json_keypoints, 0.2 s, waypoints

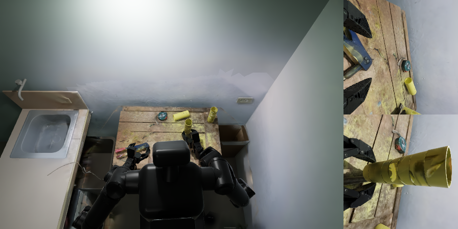R 437 -148 52, 86 20 -47, 23 -97 1, 51. L 344 185 71, 83 -30 -47, -34 -94 0, 94. Camera -161 2 1396, 48 -2 -87, -5 -100 0
{"right": {"points": [334.2, -172.0, 108.8, 429.0, -113.6, 51.7, 445.2, -182.4, 52.0]}, "left": {"points": [244.1, 221.5, 126.7, 324.2, 131.5, 70.6, 363.2, 238.9, 70.4]}}

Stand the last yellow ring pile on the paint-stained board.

{"right": {"points": [329.3, -232.9, 107.2, 428.8, -186.0, 48.8, 438.8, -251.7, 51.1]}, "left": {"points": [244.0, 221.5, 126.4, 324.2, 131.4, 70.5, 363.2, 238.8, 70.1]}}
